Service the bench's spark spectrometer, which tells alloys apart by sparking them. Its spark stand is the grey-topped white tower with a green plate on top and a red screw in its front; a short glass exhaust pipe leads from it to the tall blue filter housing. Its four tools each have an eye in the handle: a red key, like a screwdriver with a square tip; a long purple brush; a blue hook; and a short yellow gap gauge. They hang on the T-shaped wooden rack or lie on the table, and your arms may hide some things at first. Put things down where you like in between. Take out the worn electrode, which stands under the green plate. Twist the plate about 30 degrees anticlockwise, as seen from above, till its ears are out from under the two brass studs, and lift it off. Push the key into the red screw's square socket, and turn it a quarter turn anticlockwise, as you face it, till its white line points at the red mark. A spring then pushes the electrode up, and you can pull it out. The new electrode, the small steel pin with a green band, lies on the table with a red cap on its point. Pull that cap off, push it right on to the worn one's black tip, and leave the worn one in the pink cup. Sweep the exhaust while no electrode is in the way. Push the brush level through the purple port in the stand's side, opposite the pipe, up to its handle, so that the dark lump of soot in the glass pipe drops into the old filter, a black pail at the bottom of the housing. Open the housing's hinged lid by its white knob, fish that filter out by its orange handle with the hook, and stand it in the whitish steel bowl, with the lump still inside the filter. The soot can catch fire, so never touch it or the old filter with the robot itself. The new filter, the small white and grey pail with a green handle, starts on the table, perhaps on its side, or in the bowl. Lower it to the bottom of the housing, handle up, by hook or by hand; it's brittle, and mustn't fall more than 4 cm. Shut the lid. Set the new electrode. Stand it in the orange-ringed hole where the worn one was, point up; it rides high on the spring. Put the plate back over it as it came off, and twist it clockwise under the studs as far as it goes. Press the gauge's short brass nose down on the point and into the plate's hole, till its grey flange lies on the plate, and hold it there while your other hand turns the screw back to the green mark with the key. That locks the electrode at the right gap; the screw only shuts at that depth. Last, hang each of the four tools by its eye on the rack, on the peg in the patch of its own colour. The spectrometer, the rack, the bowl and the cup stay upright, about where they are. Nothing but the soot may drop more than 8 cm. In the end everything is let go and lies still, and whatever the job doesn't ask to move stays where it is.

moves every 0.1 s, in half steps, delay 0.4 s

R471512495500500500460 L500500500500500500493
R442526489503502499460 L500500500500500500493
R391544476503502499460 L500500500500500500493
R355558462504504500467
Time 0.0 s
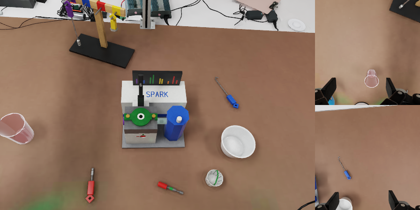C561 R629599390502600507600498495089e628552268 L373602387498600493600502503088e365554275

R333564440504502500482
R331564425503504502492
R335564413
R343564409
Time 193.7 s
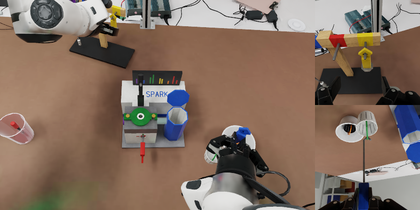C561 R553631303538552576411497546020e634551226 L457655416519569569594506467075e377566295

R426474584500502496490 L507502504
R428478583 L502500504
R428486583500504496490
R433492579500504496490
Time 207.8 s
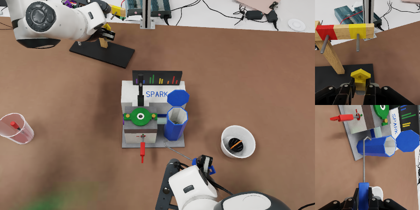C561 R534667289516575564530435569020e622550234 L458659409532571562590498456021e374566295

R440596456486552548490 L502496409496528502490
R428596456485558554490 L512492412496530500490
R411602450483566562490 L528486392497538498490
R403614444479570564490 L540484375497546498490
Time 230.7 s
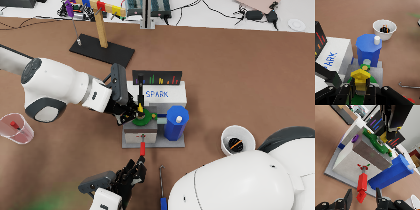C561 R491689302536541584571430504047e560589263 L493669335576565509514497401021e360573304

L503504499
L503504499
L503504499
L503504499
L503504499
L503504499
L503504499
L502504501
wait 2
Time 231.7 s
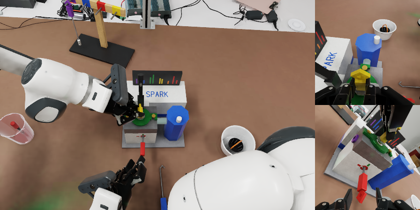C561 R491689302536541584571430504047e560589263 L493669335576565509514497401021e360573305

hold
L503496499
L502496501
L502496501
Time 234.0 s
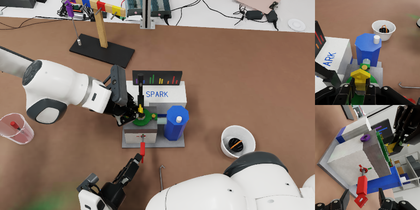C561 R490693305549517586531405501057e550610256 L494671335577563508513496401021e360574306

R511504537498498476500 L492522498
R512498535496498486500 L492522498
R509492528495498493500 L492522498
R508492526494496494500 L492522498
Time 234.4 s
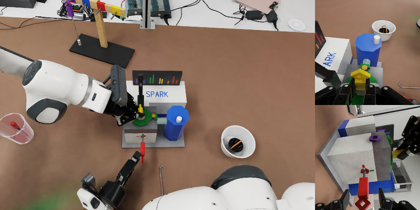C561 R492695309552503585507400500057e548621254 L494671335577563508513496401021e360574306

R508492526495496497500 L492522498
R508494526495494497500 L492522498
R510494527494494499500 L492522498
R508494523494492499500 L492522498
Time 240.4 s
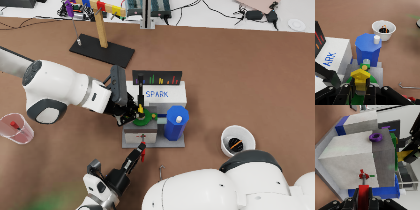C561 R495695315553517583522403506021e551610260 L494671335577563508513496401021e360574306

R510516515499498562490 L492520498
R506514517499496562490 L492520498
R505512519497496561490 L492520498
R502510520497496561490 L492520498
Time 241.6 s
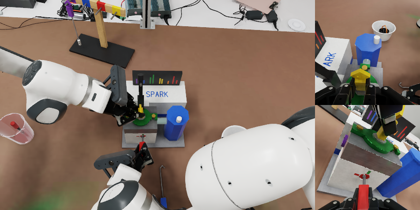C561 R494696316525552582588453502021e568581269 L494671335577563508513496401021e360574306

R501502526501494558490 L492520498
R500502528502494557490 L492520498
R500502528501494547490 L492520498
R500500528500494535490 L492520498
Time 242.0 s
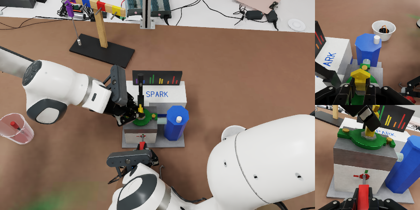C561 R494696316512557581597477502021e574574270 L494671335577563508513496401021e360574306

R501498522502494520490 L492520498
R503496515504496509490 L492520498
R503496515504496505490 L492520498
R503496515504496505490 L492520498
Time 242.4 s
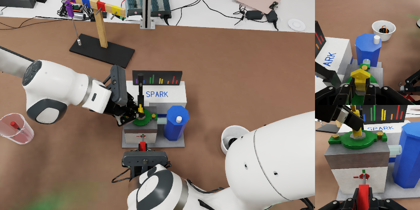C561 R494696316497558582600503502021e579570269 L494671335577563508513496401021e360574306

R503496515504496505490 L492520498
R503496515504496505490 L492520498
R503496515504496505490 L492520498
R503496515504496505490 L492520498
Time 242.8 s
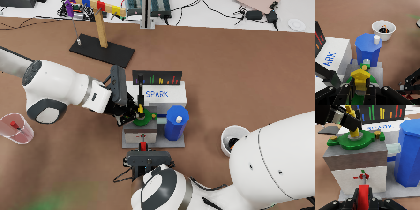C561 R494696316494558581600507502021e580569269 L494671335577563508513496401021e360574306

R503496515 L492520498
R503496515 L492520498
R503496515 L492520498
R500498507502498497526 L494508499497500505490
R500500500503498490526 L493494500496500507490
R502492492503498488526 L496482500496500507490
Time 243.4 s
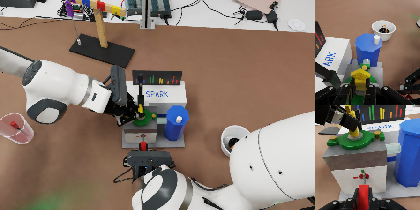C561 R494696316494557582600508502021e580569269 L494671335577563508513496401021e360574306

R499484481503498488516 L497468501
R499470462502498489500 L501442498496498500490
R497456445502496492500 L504420498495496497490
R496436431503496495500 L486392529494480506490
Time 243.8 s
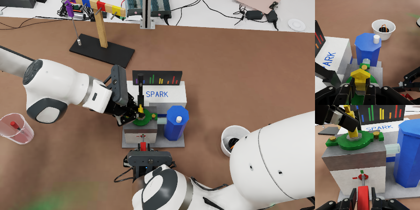C561 R496696316495557582600506502043e580569269 L494670335575565507513496401021e359574306

R497420426505494496500 L468374560494464515490
R515392435496492495500 L447368599495448520490
R533372447485488494500 L432372625498440524490
R571360481471484490500 L420402646499434525490
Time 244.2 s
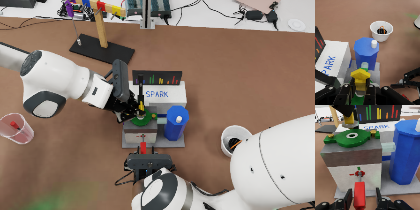C561 R497695311498558581600503500046e582567267 L494661334575566506513495401021e353572303

R602354511462480490500 L417428655502432524490
R631362537460478489500 L418466665503430523490
R647372546460478489500 L421492672505430519490
R653388547463478488500 L428514668508434514490
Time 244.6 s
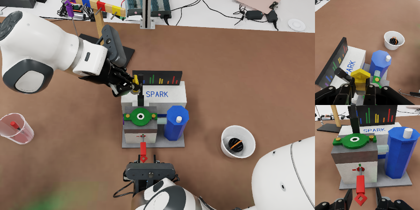C561 R499685303499563578600501501046e589561261 L488643347569570516531491406021e346567295

R611418528475480492500 L453510621510452510490
R610426529472480493500 L461506614515454506490
R611430532465478493500 L472510608512456503490
R622424545457476491500 L470522619512454500490
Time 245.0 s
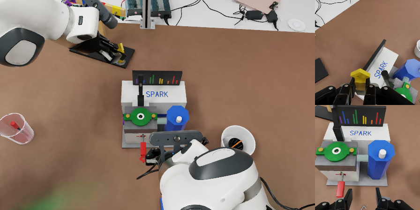C561 R520666309501582557599493508046e616550245 L474639373553577535562493422021e351561287

R634416557456476493500 L469522621515454497490
R638414557455474494500 L470518619515456495490
R622420553456474495500 L473516609516460493490
R607422551460476497500 L478514601514464492490
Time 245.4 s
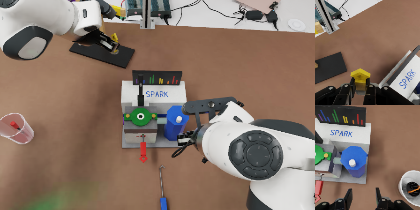C561 R536658315502590543599492514046e632549235 L469646386545578544574495433021e360560288

R585430545464478498500 L483520592515468490490
R571436541468478500500 L485524589513468489490
R553444533474480501500 L491520576513474489490
R538450529480482502500 L495514564512478491490
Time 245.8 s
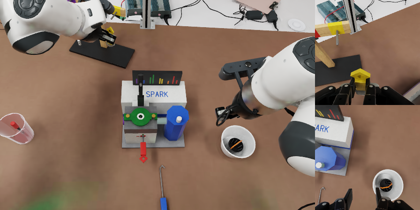C561 R560649325502598520597493524046e645551234 L463652401533576556587499450021e369563292

R517462522488486500500 L499506553510484490490
R500472516494488499500 L499498546510486490490
R488480512497490498500 L498490536509490492490
R485484510498490496500 L498482527508494493490
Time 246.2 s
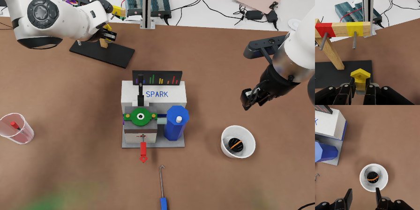C561 R575641330499600503595500531046e649552236 L460660412525572564594499465021e374567297

R487484511498490496500 L502478520508496493490
R488484512498492496500 L502476517507496495490
R487484514499492497500 L501476514506496494490
R487482514499492497500 L501476514506498494490
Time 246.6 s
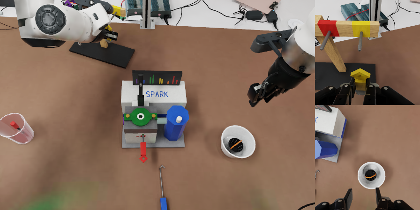C561 R576640331498600501594501533046e649552236 L459663416523571567595498470021e377570300

R487482514499492497500 L501478514506498494490
R487482514499492497500 L499478513506498494490
R487482514499492497500 L499478513506498494490
R487482514499492497500 L499478513506498494490
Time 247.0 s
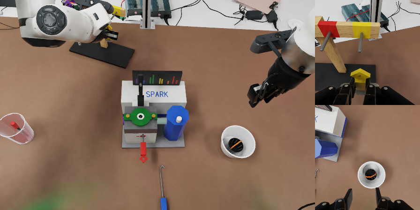C561 R576640331499600500594501533046e649552236 L459663416523570567595498470021e377570300

R487486514499494497500 L499478513506498494490
R491492511 L501478514506498494490
R493498508 L500480512505498496490
R498500503 L500486507
L502490504
L502492501
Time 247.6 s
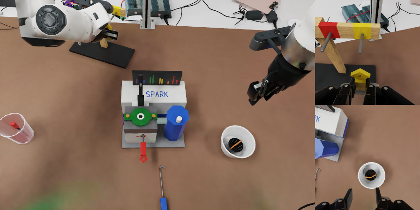C561 R575638332499600500593501536046e649552237 L459662417523570568595497470021e377570300

L501492503
L501492503
L501492503
L501492503
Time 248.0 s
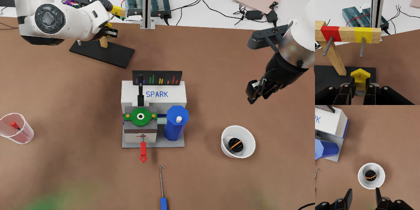C561 R575638332500600500593500536046e647551238 L459661418524569569595497470021e377570300

L501492503
L501492503
L499494502
L498496499
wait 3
L502500508
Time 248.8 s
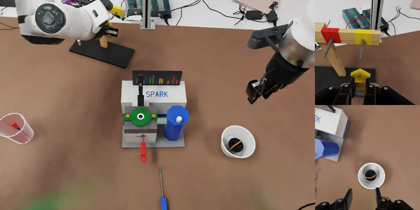C561 R575638332500600500593500536046e647551238 L460660418524568569596497471021e377570300

L504500516502498501490
L507502525
L509504528501498503490
L509510528
L507512527500498504490
L507512527499498506490
L507510527499498506490
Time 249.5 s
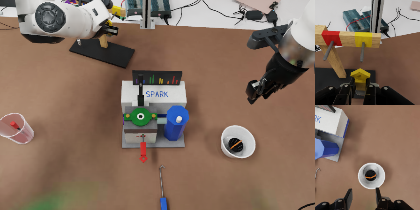C561 R575638332500600500593500536046e647551238 L460659419524568570596497471021e377571301

L508508523499498506490
L507508516
L504508509
L503508506
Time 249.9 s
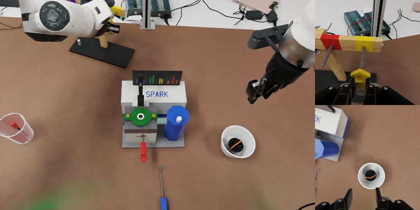C561 R575638332500600500593500536046e647551238 L460660423522567571596497473021e378573303

L501508505
L500508504
L500508504
L500508504
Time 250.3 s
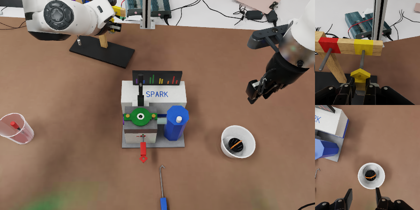C561 R575638332500600500593500536046e647551238 L461660424521567571596498473021e379574303

L500508504
L500508504
L502508504
L503506502
L503502502
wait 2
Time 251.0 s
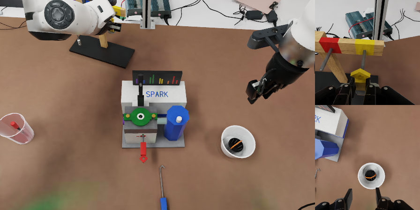C561 R575638332500600500593500536046e647551238 L461660425520568571596499474021e379574304

hold
hold
L501502503
L503502506
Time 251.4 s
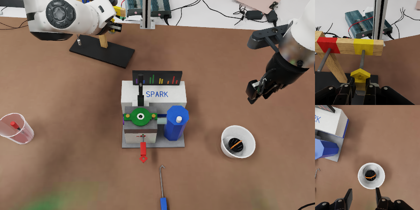C561 R575638332500600500593500536046e647551238 L461661425520568571596499473021e379574304

L503504511
L504504514
L504504516
L505504519
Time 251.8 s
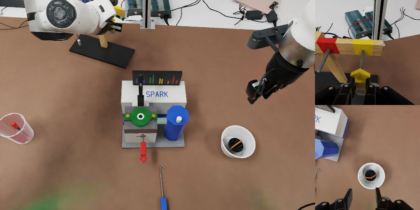C561 R575638332500600500593500536046e647551238 L462661425520568570596500473021e379575304

L504504516
L506504517
L506504517
L507504516
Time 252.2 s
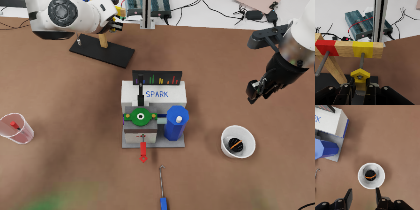C561 R575638332500600500593500536046e647551238 L462661427520568570596500473021e379576306

L505502512
L501502505
hold
hold
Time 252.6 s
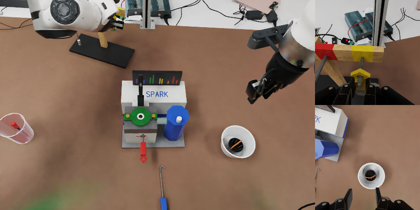C561 R575638332500600500593500536046e647551238 L463661429520568570596500473021e380577307

hold
hold
L500502500500502500525
L500502500500502500525
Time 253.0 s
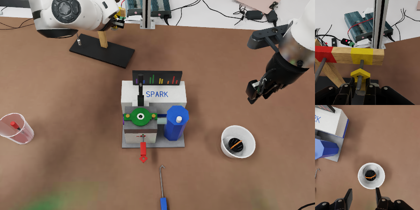C561 R575638332500600500593500536046e647551238 L463661430520568570596500473021e380578308

L500502500500500500525
L500500500501500498516
hold
hold
hold
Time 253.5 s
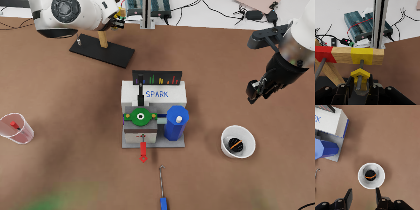C561 R575638332500600500593500536046e647551238 L463661430520568570596500473036e380578308

hold
hold
hold
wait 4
L488480472
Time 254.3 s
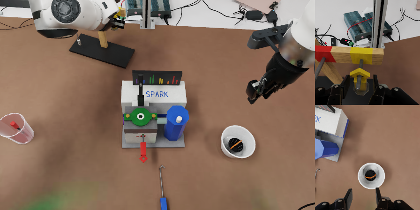C561 R575638332500600500593500536046e647551238 L463661430520568570596499473046e380579308

L479460444498500499500
L463446404501512514500
L446438367502524532500
L433450336507540555500
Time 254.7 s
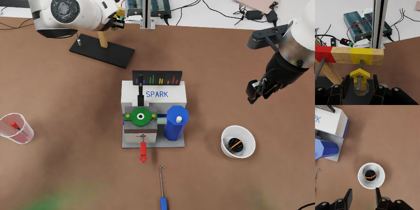C561 R575638332500600500593500536046e647551238 L463661430521568570596499473046e379578307

L428468317509550572500
L435490309509556579500
L443504307510558582500
L456514310509562584500
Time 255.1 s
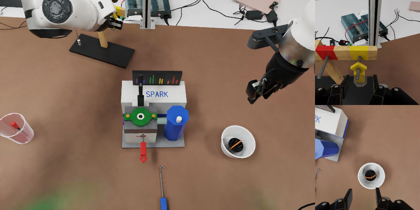C561 R575638332500600500593500536046e647551238 L462654420523568570593506463046e377570300

L465518313509562584500
L474522318510564582500
L478522323508564581500
L485526327507564580500
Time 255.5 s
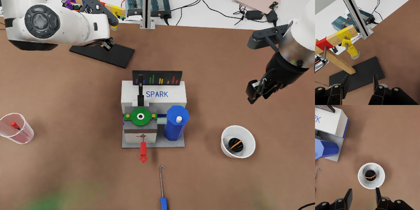C561 R575638332500600500593500536046e647551238 L458653399520571568573535441046e375560285

L490526330507564580500
L499530335508564578500
L506532339508566578500
L519542344504568576500
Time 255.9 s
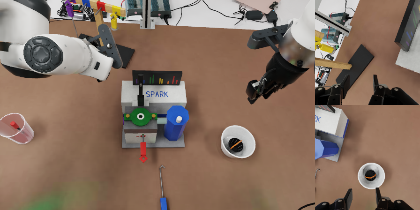C561 R575638332500600500593500536046e647551238 L461657372517575565525560424046e376553269

L529550350501570574500
L538552360501572574500
L544554368501572574500
L554562379499572573500
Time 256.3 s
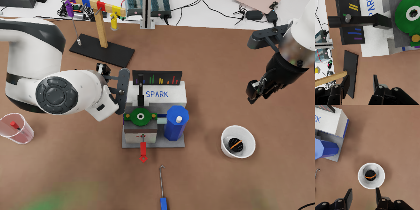C561 R575638332500600500593500536046e647551238 L467662349512577562475563426046e378551260

L565568388499574573500
L574572404496572570500
L577576415494568566500e575548597
L575576430493562560500e582554594
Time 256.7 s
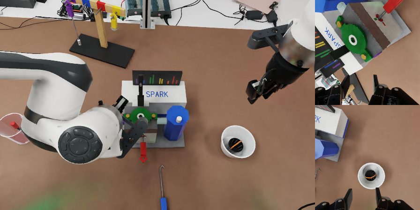C561 R575638332500600500593500536046e647551238 L474667331509578562436552443046e381552258

L568574442492556558500
L553564461492546549500
L541556473495536541500
L523536488497524529500
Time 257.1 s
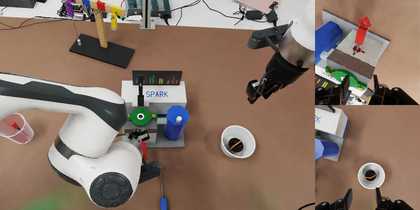C561 R575638332500600500593500536046e647551238 L487676314505580559406524475046e389556268

L508522498500516521500
L499508502501510514500
L492500502502508513500
L491496499503506511500
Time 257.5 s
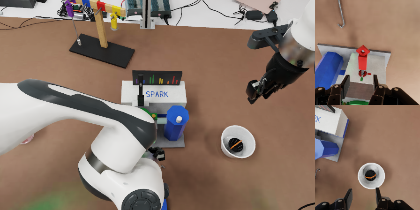C561 R575638332500600500593500536046e647551238 L494683308501583556401508491046e397562276

L490496497503506511500
L490496497503506511500
L490498497503506511500
L490498497503506511500
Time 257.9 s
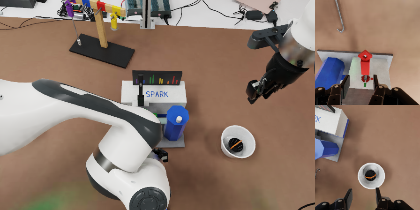C561 R575638332500600500593500536046e647551238 L496685309501584555400505494046e400565279

L489498496503506511500
L489498496503506511500
L489498496503506511500
L489498496503506511500
L489498496503506511500
L490498497504504509500
L492498498501502505500
L496500500
L497500501
L496500502
